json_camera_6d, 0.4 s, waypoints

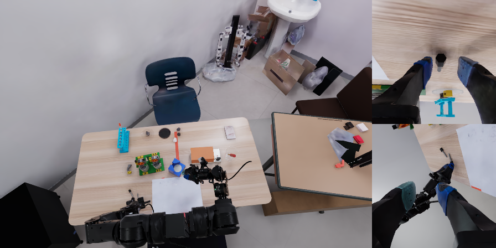R -13 274 1067, -89 14 44, 40 71 58, 24. L -288 458 1173, -10 10 99, -96 24 -12, 28. Camera 1251, -2 -50 -87
{"right": {"position": [-0.013, 0.274, 1.067], "rotation": [0.229, -0.692, 0.685, 0.402, 0.708, 0.580], "gripper": 0.024}, "left": {"position": [-0.288, 0.458, 1.173], "rotation": [0.246, 0.967, -0.070, -0.965, 0.237, -0.116], "gripper": 0.028}}

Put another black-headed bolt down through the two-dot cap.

{"right": {"position": [-0.013, 0.274, 1.067], "rotation": [0.230, -0.692, 0.685, 0.402, 0.708, 0.580], "gripper": 0.024}, "left": {"position": [-0.285, 0.456, 1.175], "rotation": [0.242, 0.968, -0.063, -0.966, 0.235, -0.106], "gripper": 0.029}}
